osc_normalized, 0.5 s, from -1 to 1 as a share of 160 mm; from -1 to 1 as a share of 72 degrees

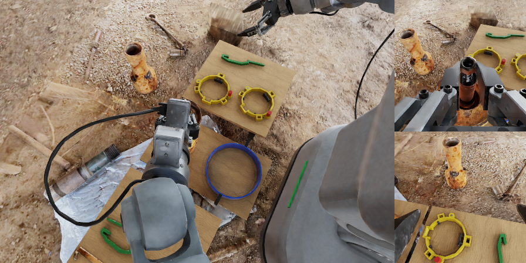R 415 -329 395, 77 22 -60, 27 -96 -1, 101. L 414 24 438, 36 -79 -50, -92 -38 -7, 17. Camera 255 238 917, 18 -32 -93, -87 -49 0

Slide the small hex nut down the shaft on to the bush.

[0.000, 0.000, 0.000, 0.000, 0.000, 0.000, -1.00, 0.009, -0.010, -0.073, 0.000, 0.000, 0.000, 1.00]
